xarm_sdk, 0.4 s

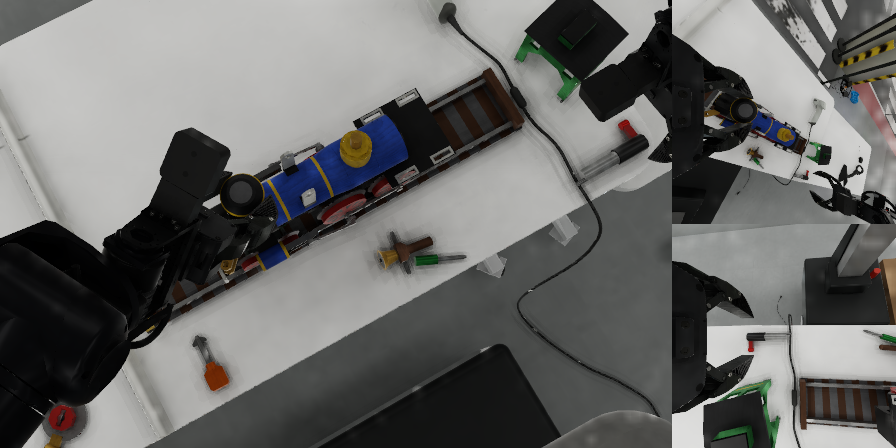R 307 -481 68, -17 1 -99, 99 -3 -17, 74. L 462 5 203, 28 -51 -81, -88 -48 0, 49. Camera 216 34 1101, 18 -11 -98, -52 -86 0
right.set_servo_cartesian([306.9, -480.8, 67.7, -170.3, -0.4, 88.2])
right.set_gripper_position(671)
left.set_servo_cartesian([461.9, 5.4, 202.6, 179.8, -35.6, -61.4])
left.set_gripper_position(445)

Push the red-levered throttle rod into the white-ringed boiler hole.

right.set_servo_cartesian([303.1, -481.6, 42.2, -170.4, -0.7, 89.4])
right.set_gripper_position(348)
left.set_servo_cartesian([461.9, 5.2, 202.6, 179.9, -35.6, -61.4])
left.set_gripper_position(50)
